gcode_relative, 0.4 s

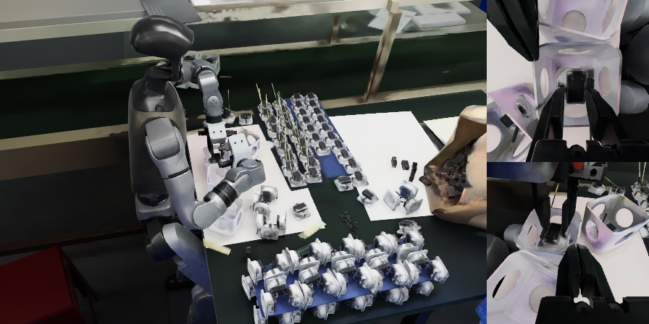R 185 9 83, -15 88 -45, 98 18 2, 0. L 147 51 63, -1 -34 -94, -100 2 0, 22. Camera 21 -893 933, 16 71 -69, 98 -21 1

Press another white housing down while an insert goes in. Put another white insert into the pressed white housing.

T1 G91 G1 X0.3 Y-0.7 Z0.0 A0.0 B0.0 C0.3 S0.0
T2 G91 G1 X-0.6 Y0.4 Z-16.3 A1.1 B0.4 C0.3 S8.9
